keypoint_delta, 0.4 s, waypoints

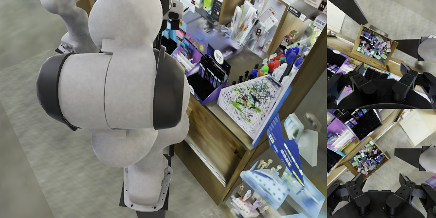R -25 631 707, 1 100 -3, -8 -3 -100, 85. L -124 628 884, -3 100 -1, -87 -2 49, 85. Camera 925, 0 81 58, 100 0 0

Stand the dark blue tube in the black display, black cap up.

R500460500 L511540491512500507484500489
